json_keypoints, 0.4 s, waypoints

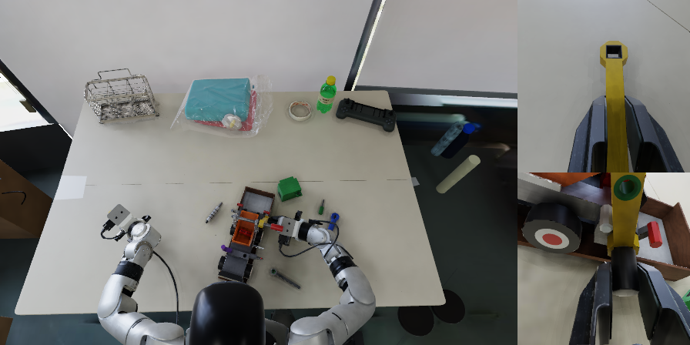R 343 -98 39, 45 77 -46, 88 -29 38, 18. L 354 360 38, 47 65 -60, 80 -60 -3, 14. Camera -5 -37 995, 48 -2 -88, -3 -100 1
{"right": {"points": [289.3, -189.7, 94.0, 326.4, -92.1, 31.8, 359.9, -103.0, 46.4]}, "left": {"points": [297.9, 282.2, 109.7, 367.3, 350.3, 37.4, 340.3, 370.4, 38.2]}}

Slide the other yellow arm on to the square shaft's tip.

{"right": {"points": [289.3, -189.8, 94.0, 334.4, -94.7, 35.3, 352.0, -100.5, 43.0]}, "left": {"points": [288.4, 219.2, 142.3, 364.1, 309.0, 115.8, 351.0, 320.7, 125.4]}}
